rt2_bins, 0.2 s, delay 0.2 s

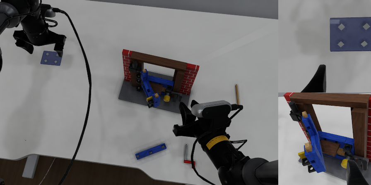R 287 -106 172, 78 44 -44, 36 -90 -26, 27. L 451 334 78, -3 3 -100, 2 -100 -3, 86. Camera 5 -17 886, 39 5 -92, 13 -99 0

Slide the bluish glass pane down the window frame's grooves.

0 128 128 128 128 128 128 187 128 127 126 128 127 127 35
